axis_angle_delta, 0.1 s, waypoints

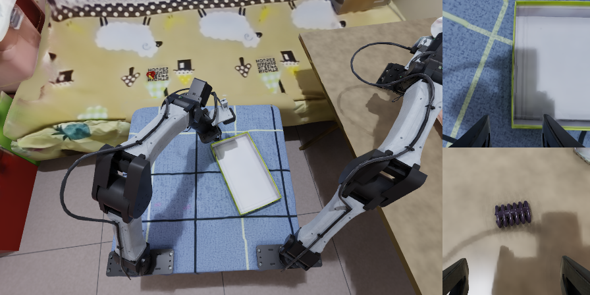R 455 -558 341, 58 -39 -71, -54 -84 1, 70. L 397 -14 169, 16 -43 -89, -93 -38 2, 39. Camera -1 -6 865, 44 -3 -90, -4 -100 2

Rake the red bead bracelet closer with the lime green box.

right position: 1.1 -1.4 0.4; rotation: -0.04 -0.20 0.98 7.7; gripper: 7.0
left position: 0.4 -0.7 0.5; rotation: -0.57 -0.36 -0.74 2.4; gripper: 3.8
